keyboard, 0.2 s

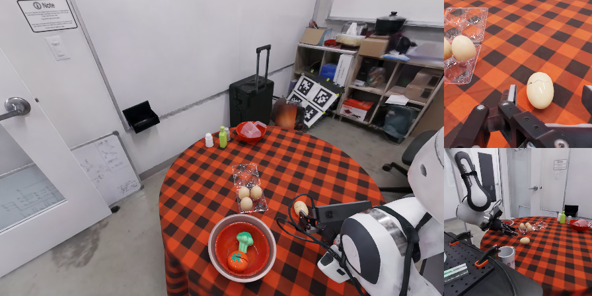R 266 580 373, -10 49 86, 99 2 10, 70. Camera 674, -3 63 78, 100 5 0

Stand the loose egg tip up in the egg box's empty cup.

-
